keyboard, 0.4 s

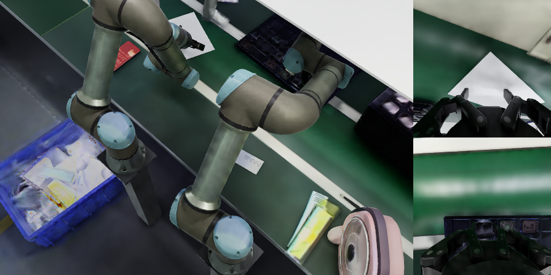R 364 1363 967, 0 100 -1, -68 0 73, 48. L -65 1417 1209, 26 82 52, -90 0 44, 88. Camera 1418, 0 89 46, 100 0 0

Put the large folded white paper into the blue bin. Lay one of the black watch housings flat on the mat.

R> a5 r14 s5 x21 L> s1
